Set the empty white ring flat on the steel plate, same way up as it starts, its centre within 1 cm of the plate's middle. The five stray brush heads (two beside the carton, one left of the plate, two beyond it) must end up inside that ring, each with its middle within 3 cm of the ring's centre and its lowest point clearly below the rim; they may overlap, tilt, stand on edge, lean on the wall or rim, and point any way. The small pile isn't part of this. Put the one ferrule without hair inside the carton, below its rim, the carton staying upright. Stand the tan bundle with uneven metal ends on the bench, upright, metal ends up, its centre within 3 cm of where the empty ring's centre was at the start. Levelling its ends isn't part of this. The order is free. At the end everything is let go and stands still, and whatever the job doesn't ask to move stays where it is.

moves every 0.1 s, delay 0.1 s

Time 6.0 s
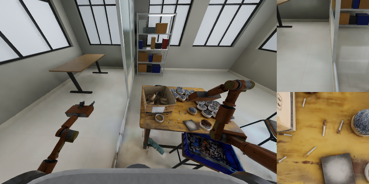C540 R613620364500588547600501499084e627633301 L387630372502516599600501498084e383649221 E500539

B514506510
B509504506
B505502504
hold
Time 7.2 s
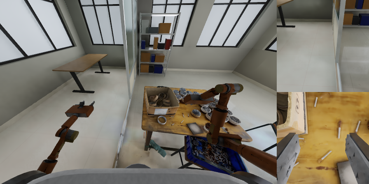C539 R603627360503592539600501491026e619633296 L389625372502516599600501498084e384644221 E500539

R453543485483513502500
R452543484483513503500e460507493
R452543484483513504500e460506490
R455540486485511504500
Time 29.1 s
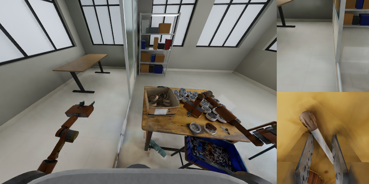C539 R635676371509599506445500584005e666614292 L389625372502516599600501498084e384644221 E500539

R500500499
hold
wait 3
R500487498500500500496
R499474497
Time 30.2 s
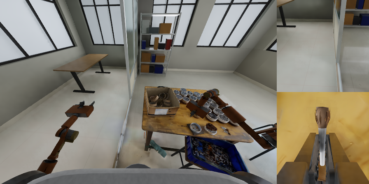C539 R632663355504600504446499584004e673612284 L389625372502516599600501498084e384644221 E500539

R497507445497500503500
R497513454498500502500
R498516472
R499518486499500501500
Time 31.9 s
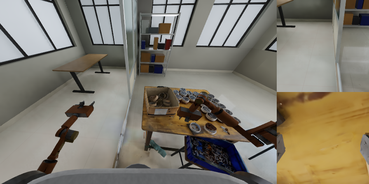C539 R599663352503599514402500521057e664615294 L389625371502516599600501498084e384644220 E500539

R460505523505476500500
R474509516503487500500
R488506507501494500500
R497502502
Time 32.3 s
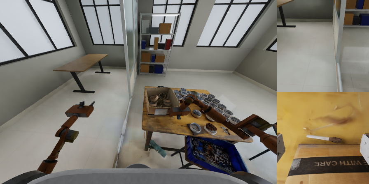C539 R587666359499598518400500495057e657615301 L389625372502516599600501498084e384644221 E500539

hold
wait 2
R501505505
R501511510501501500500
R501515512
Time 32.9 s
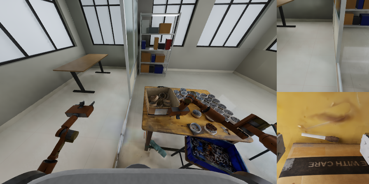C539 R588668362499598520400500497057e656616302 L389625372502516599600501498084e384644221 E500539

R502517511501501500500
R501514508
R500511505
R500506502
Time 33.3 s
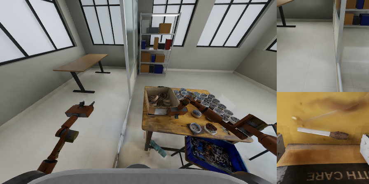C539 R588673365499598521400500496057e656616301 L389625372502516599600501498084e384644221 E500539

R500502500
hold
hold
R500505500
R500511499
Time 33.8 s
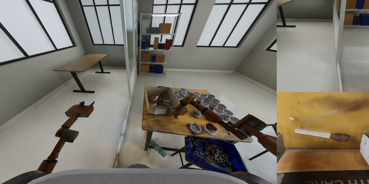C539 R588674366499598521400500497057e655617301 L389625372502516599600501498084e384644221 E500539

R500508499
hold
hold
hold
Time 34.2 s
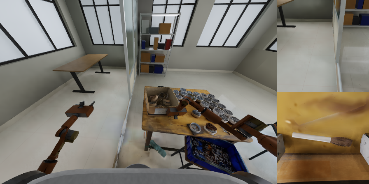C539 R588675366499598521400500497057e655617301 L389625372502516599600501498084e384644221 E500539

hold
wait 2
R501501499500500500482
R501501499500500500482
R501502497499501500493
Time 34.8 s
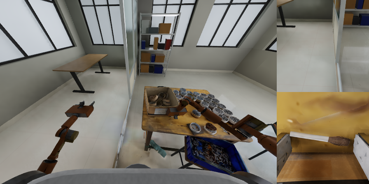C539 R588675366499598522400500497042e655617301 L389625372502516599600501498084e384644221 E500539

hold
hold
hold
hold
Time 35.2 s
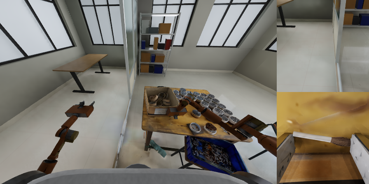C539 R588675366499598522400500498041e655617300 L389625372502516599600501498084e384644221 E500539

R501499498
R501498496
R502498492
R502499488
R503500486
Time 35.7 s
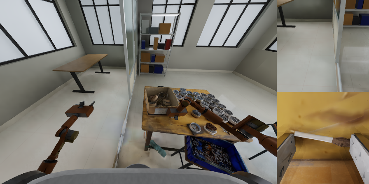C539 R588675362499598521400500498040e657618299 L389625372502516599600501498084e384644221 E500539

R503500486
R503500488
R502499490
R501499495
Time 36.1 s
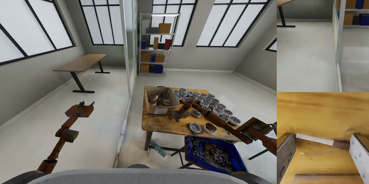C539 R590675357499598521400500497040e659618296 L389625372502516599600501498084e384644221 E500539

hold
hold
hold
R501491495499507500500
R501481491498515500500
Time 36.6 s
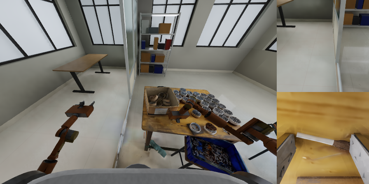C539 R590674356501598520400500502040e658619296 L389625372502516599600501498084e384644221 E500539

R500481486495530501500
R500484482493542502500
R500489480493545503500
R500493480494545504500
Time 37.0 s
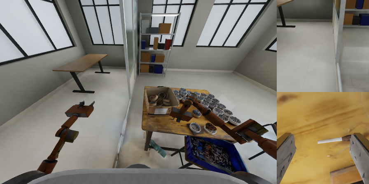C539 R591666349506599510417500555040e652623295 L389625372502516599600501498084e384644221 E500539

R500497479494546506500
R500499479495546507500
R501500481497545507500
R502500483498545507500
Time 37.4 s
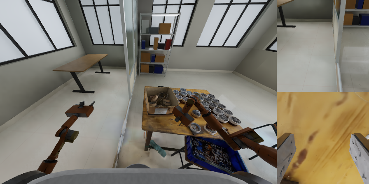C539 R591665341500600501472499596040e644630288 L389625372502516599600501498084e384644221 E500539

R502500498499546508500
R500500513500546508500
R500499521502546508500
R499499523503546508500
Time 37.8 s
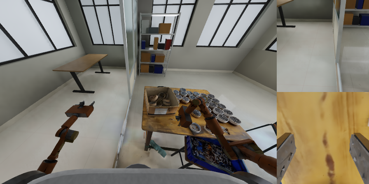C539 R592665345490599506541499591040e637637280 L389625372502516599600501498084e384644221 E500539

R499500522503538506500
R499500522503530504500
R499500512502515502500
R499500503
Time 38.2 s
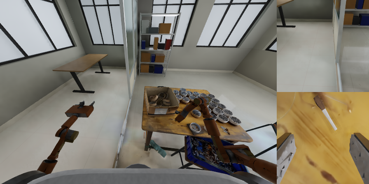C539 R592665353488598515576500565040e629640278 L389625372502516599600501498084e384644221 E500539

hold
Re495501499
R497508503
R494516506
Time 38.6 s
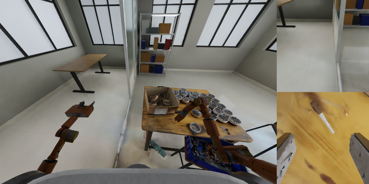C539 R592665354487598515576500565040e627640277 L389625372502516599600501498084e384644221 E500539

R494521506
R494522506
R496519503
R498514501e502501496
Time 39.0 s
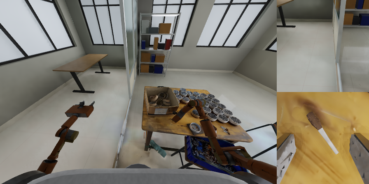C539 R589674356487598515576500565040e626641276 L389625372502516599600501498084e384644221 E500539

R500507500e503500499
R500502500
hold
hold
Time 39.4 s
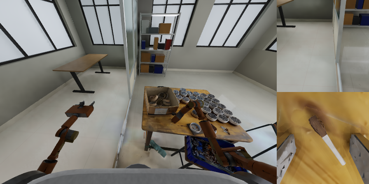C539 R588676356487598515575500566040e626641275 L389625372502516599600501498084e384644221 E500539

R500501500500500500465
R500501500500500500465
R501500501500500499484
hold
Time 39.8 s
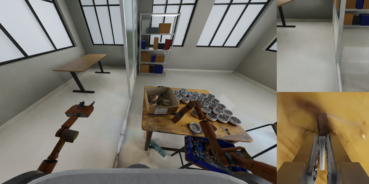C539 R588676356487598515576500566004e626641275 L389625372502516599600501498084e384644221 E500539

hold
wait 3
R501488499500502500496
R502476499499503500500
R520470490498513499500
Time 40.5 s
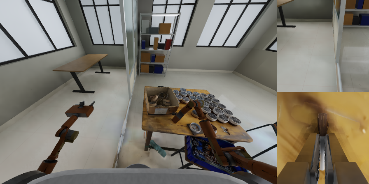C539 R590672354488598513577501564003e626641276 L389625372502516599600501498084e384644220 E500539

R537469482496524497500
R548481476494530496500
R553492473494533497507
R554499471493532498500
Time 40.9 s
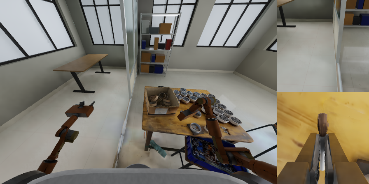C539 R608663346497600510596500526003e629640275 L389625372502516599600501498084e384644221 E500539

R552500472493531499500
R543505477494526500500
R536511481495520500500
R522515488497512500500
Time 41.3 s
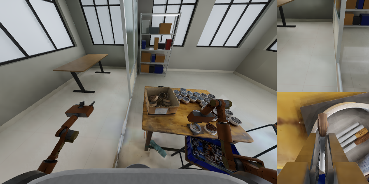C539 R626665336500600501599500488003e632641268 L389625372502516599600501498084e384644221 E500539

R510517493499506500500
R503510497
R500503499
hold
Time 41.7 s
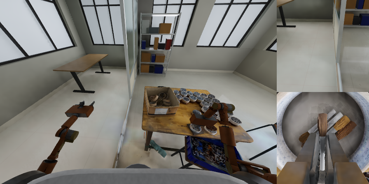C539 R630669334500600500598500483003e633642264 L389625372502516599600501498084e384644221 E500539

hold
hold
R501489500500500500540
R501478501500500500540
R511474517500499500540
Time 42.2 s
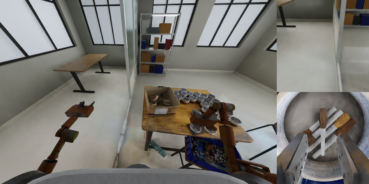C539 R630666334500600499598500483043e634640268 L389625372502516599600501498084e384644221 E500539

R521473532500499500540
R529481542500499500528
R532491546500498500508
R530496544
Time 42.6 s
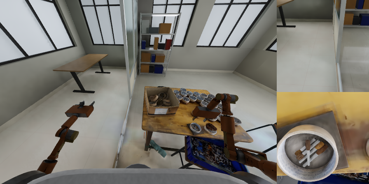C539 R641658350500600499599500485084e640634281 L389625372502516599600501498084e384644221 E500539

R528497541
R521497530501499500500
R515497521
R507499511
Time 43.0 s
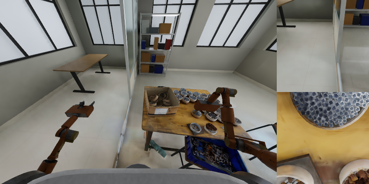C539 R650657363500600500599500485084e644628290 L389625372502516599600501498084e384644221 E500539

R501500504
hold
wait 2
R501512499
R503524498
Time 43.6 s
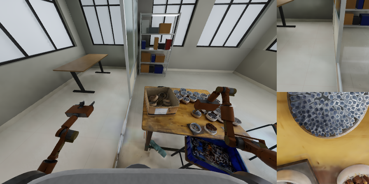C539 R651658365500600501599500486084e645628291 L389625372502516599600501498084e384644221 E500539

R505528503
R505528510
R504515516
R502504519
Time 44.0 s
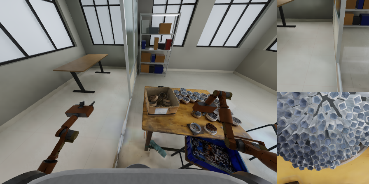C539 R653669367500600499599500485084e644628290 L389625372502516599600501498084e384644221 E500539

R501499513
R501499504
hold
hold
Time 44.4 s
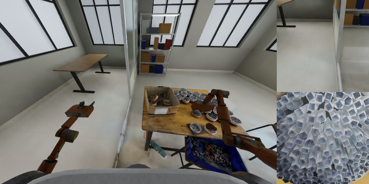C539 R653669371500600501599500486084e643627293 L389625372502516599600501498084e384644221 E500539

hold
R500500500499500500493
R500500500499500500493
R500500500500500500487
R500500500500500500493
R500500500500500500487
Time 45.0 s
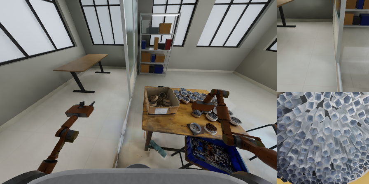C539 R653669371500600500599500486081e643627294 L389625372502516599600501498084e384644221 E500539

R500500500500500500493
R500500500500500500493
R494490497500500500493
R489479495
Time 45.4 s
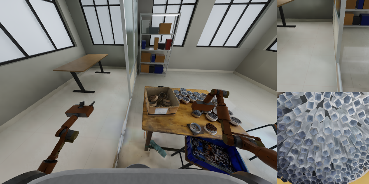C539 R652668370500600499599500486081e642628293 L389625372502516599600501498084e384644221 E500539

R470482486
R453488478500498500490
R443495474500496500490
R443498474500497500490
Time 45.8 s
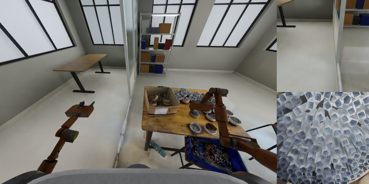C539 R636661363501600500599499488081e636631291 L389625372502516599600501498084e384644221 E500539

R441501476500496501490
R441501478500496501490
R439500481500496500490
R438500484500496500490
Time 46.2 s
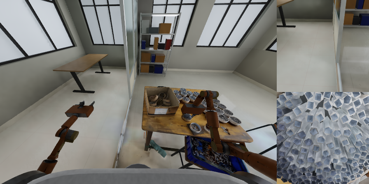C539 R611661353500600500600500493081e623637287 L389625372502516599600501498084e384644221 E500539

R437500487500496500490
R437500489500496500490
R437500490500496500490
R437500491500496501490
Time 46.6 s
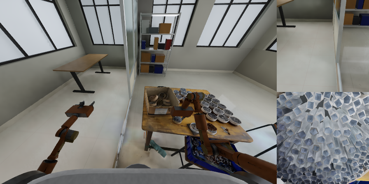C539 R585662348501600499600499498081e607640286 L389625372502516599600501498084e384644221 E500539

R442501494500497501490
R447502496500497500490
R460510503
R470517509500498500490
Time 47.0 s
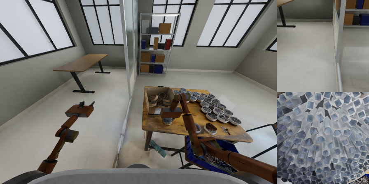C539 R563663347500600499600500503081e594639286 L389625372502516599600501498084e384644221 E500539

R484517511
R493514511
R498508506
R500502501e506500501
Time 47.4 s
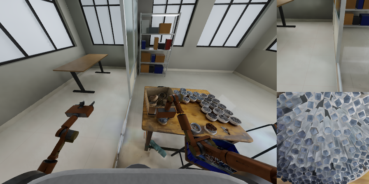C539 R559669351501600499600499504081e591639287 L389625372502516599600501498084e384644221 E500539

Re506500501
hold
hold
hold
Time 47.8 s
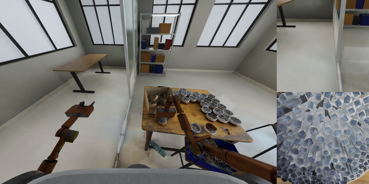C539 R559669351500600499600500503081e592639288 L389625372502516599600501498084e384644221 E500539

R500490500500500500514
R500479500
R499475501
R500476501
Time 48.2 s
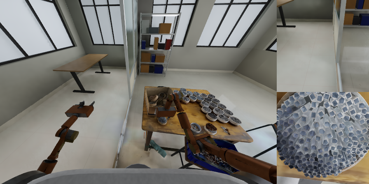C539 R559663351501600499600499504085e591637290 L389625372502516599600501498084e384644221 E500539

R500486501
R500496501
hold
hold
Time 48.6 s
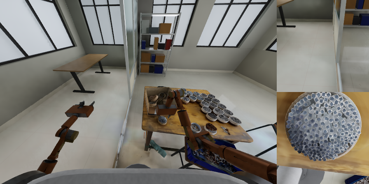C539 R559658351500600500600500504085e590636293 L389625372502516599600501498084e384644221 E500539

hold
R502488499500500500460
R505476499500500500460
R526474498500507501460
R545477496498514500460
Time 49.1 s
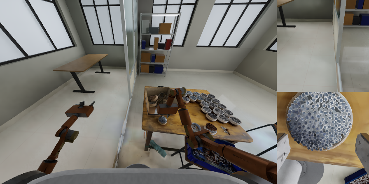C539 R563651351499600499600501500035e593635295 L388625371502516599600501498084e384644221 E500539

R557487494496520500471
R560495493496524501488
R562499495496527501500
R561500497495529501500
